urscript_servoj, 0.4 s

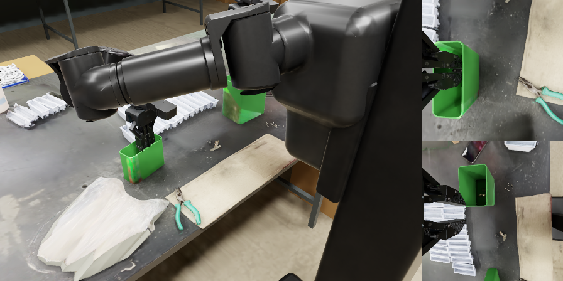R joints -97 -46 87 -90 1 -49 86, 454 -151 300, 8 10 -99, -5 99 9, 30. L joints -76 58 -93 -94 -25 -34 -68, 410 256 81, 1 0 -100, -26 97 0, 7. Camera -404 630 740, 64 -50 -58, -62 -79 0
servoj([-1.6871, -0.7957, 1.5109, -1.5689, 0.0246, -0.8519, 1.5080]) # right
rq_move(181) # right
servoj([-1.3237, 1.0057, -1.6159, -1.6408, -0.4362, -0.5899, -1.1934]) # left
rq_move(237) # left

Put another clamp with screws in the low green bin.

rq_move(179) # right
servoj([-1.2914, 0.9924, -1.6327, -1.5987, -0.4846, -0.5983, -1.1373]) # left
rq_move(255) # left
